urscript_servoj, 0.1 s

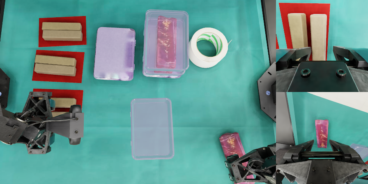R joints 45 -6 46 -1 50 -58, -184 -289 57, 0 0 -100, -25 97 0, 64. L joints -27 -1 49 11 49 -33, -74 240 27, 18 1 -98, -98 0 -18, 44. Camera -134 10 680, 21 -3 -98, 0 -100 3
servoj([0.7866, -0.1090, 0.8098, -0.0095, 0.8695, -1.0093]) # right
rq_move(2) # right
servoj([-0.4689, -0.0225, 0.8506, 0.1861, 0.8472, -0.5805]) # left
rq_move(84) # left

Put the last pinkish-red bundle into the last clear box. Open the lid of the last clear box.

rq_move(1) # right
servoj([-0.5645, 0.0108, 0.8011, 0.3026, 0.9460, -0.7247]) # left
rq_move(52) # left
